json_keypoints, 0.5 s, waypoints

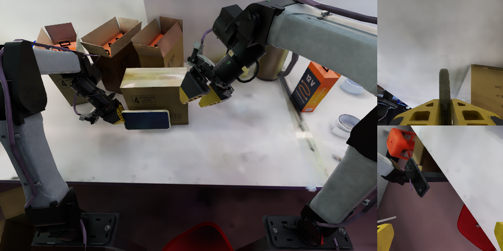R 251 -9 257, -22 69 -68, 56 -48 -67, 93. L 350 259 69, -13 -53 -84, 98 4 -18, 10. Camera -83 0 570, 63 1 -78, 1 -100 -1
{"right": {"points": [277.2, -92.2, 339.6, 218.9, 18.5, 295.4, 282.7, -36.1, 219.5]}, "left": {"points": [366.0, 323.2, 169.2, 365.0, 259.7, 66.2, 335.4, 258.5, 71.7]}}

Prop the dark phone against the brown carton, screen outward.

{"right": {"points": [277.2, -92.2, 339.6, 218.6, 18.7, 295.8, 283.1, -36.4, 219.1]}, "left": {"points": [378.1, 324.1, 150.1, 372.0, 260.3, 48.2, 352.3, 259.5, 51.8]}}
